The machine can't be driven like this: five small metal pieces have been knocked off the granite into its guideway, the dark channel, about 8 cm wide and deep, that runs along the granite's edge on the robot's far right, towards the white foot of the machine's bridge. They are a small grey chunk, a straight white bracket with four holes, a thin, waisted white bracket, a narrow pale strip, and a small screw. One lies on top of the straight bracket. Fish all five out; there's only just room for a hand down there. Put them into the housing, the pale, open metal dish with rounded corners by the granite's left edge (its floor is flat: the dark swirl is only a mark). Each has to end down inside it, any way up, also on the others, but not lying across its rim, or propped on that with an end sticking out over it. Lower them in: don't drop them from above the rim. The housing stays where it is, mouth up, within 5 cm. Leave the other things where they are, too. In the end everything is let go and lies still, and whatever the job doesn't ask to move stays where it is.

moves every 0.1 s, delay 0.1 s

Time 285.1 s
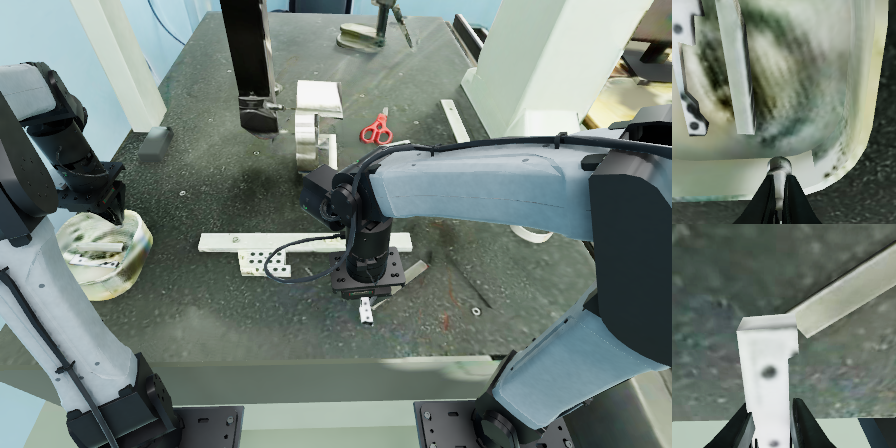C550 R514630315505600494600496508018 L403624353501600498506502600007

R479522508505506503490 L490516505
R488520508505504503490 L493515503
R494519506505503503490 L494515502
R498514503503501501490 L494511502
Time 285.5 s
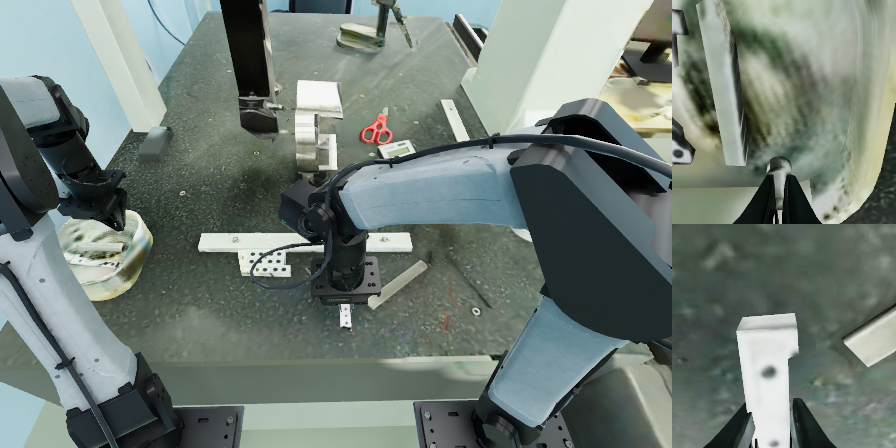C550 R508637316503600496600497503018 L401629354501600498505502600007

R498508503503501501490 L494507501
R498504503503500501490 L495503501
R499502502 L495502500
R500502501 L496501500
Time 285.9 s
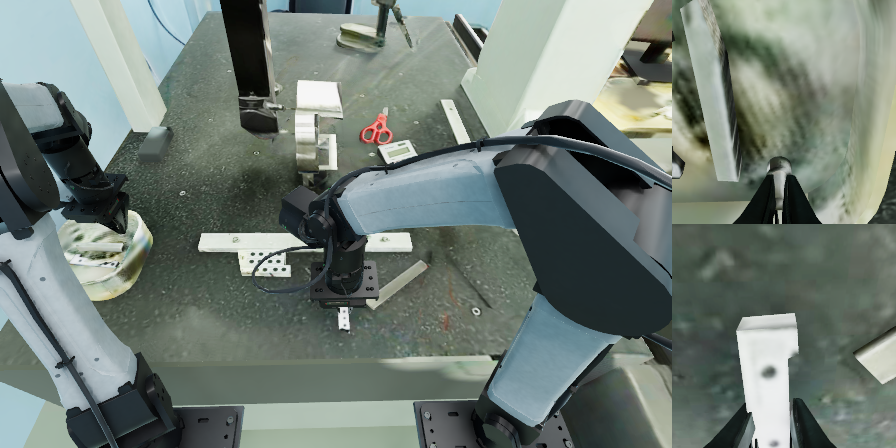C550 R508639317502600496600498502018 L401631354501600499504501600007

R501502501 L496501499
L497501499
hold
hold
